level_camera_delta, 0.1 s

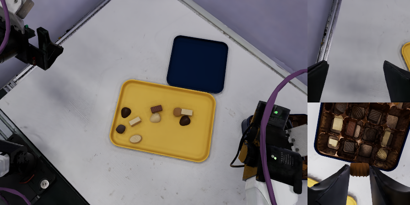R 273 635 66, 62 77 15, 24 0 -97, 29. L -282 539 324, 44 51 73, 86 0 -52, 86. Camera 762, -2 96 28, 100 2 0

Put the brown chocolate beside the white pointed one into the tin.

R517511491500510497490 L500500500500500500501
